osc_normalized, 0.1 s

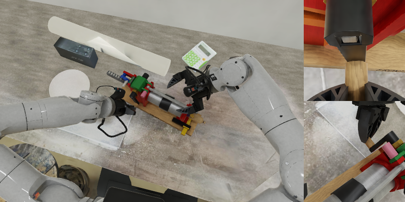R 440 -46 238, -16 63 -76, 76 57 31, 89. L 413 128 86, 40 -43 -81, -26 -90 35, 18. Camera 105 -29 965, 38 9 -92, 23 -97 0

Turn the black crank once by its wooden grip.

[0.000, 0.000, 0.000, 0.000, 0.000, 0.000, -0.99, -0.011, -0.044, 0.043, 0.000, 0.000, 0.000, 1.00]
